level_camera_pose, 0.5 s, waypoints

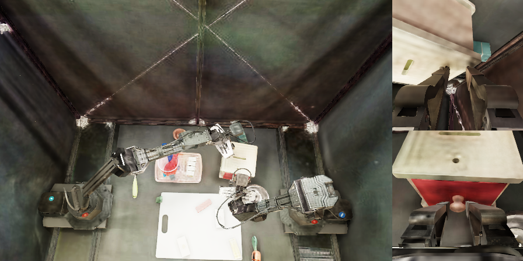R 199 1191 334, 9 62 78, 99 1 -13, 23. L 177 1130 487, 57 79 23, -38 1 92, 20. Camera 1253, 1 90 44, 100 -2 0
R550798334509562578599501487023 L544783372557579523462501592020

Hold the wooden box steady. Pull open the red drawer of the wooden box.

R549798334513562577599500484000 L544786372555581520465501594020
